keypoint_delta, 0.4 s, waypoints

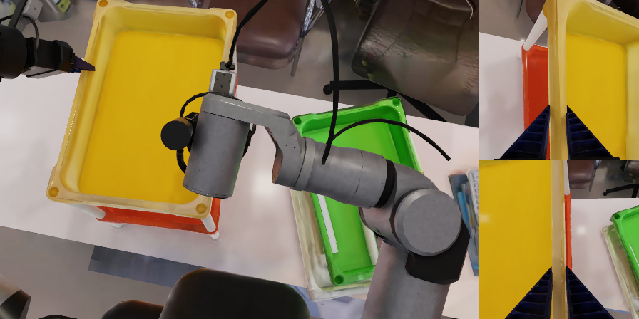R -46 722 286, -7 87 49, 98 14 -11, 19. L -315 726 424, 48 80 35, 87 -48 -10, 22. Camera 1123, 0 95 30, 100 0 0

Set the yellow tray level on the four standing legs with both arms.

R500502500461494505537506496 L501501500533481497467517505
